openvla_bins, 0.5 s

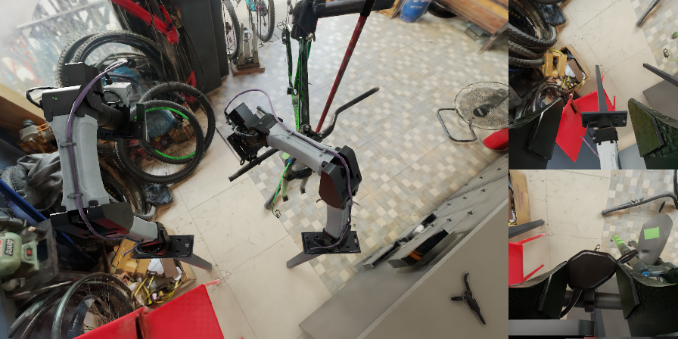R -19 -73 876, -25 3 97, 77 -60 22, 62. L -375 -98 700, 0 0 100, 100 1 0, 87. Camera 1908, 1 -46 -89

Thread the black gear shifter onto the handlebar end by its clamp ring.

146 119 139 94 157 118 64 128 128 128 128 128 128 255
